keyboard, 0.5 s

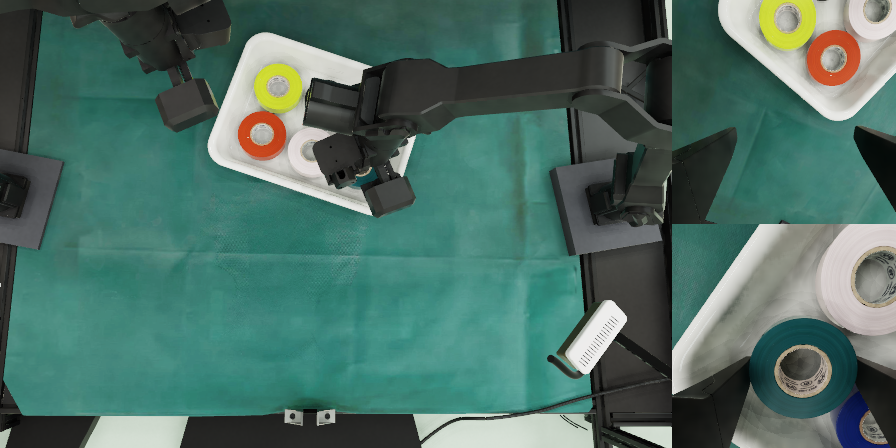R 70 759 211, -12 99 -6, -36 1 93, 66. L -167 640 297, 12 99 4, 38 0 -92, 85. Camera 794, 4 99 16, 100 -4 0

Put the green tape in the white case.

R> f7 z17
